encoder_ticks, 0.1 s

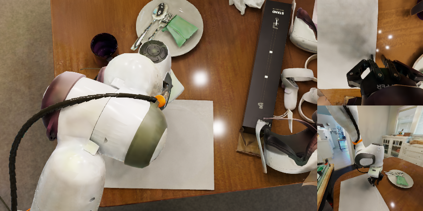R joints -29 37 6 -128 -14 165 78, 489 -185 15, 0 0 -100, 100 0 0, 35. Camera 15 -216 1390, 31 1 -95, 4 -100 0
1722,2465,2117,595,1894,3929,2938,35

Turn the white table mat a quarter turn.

1725,2464,2116,604,1898,3917,2937,35
